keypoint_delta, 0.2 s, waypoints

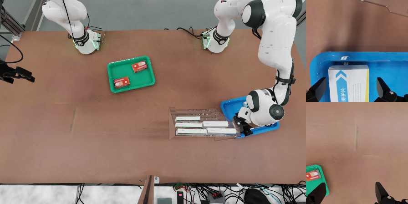R -581 600 315, 1 100 8, -100 1 -4, 89. L 545 1008 192, 1 100 3, -23 -2 97, 89. Camera 1052, -1 94 34, 100 1 0

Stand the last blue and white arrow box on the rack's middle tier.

L498510498498502490499497499
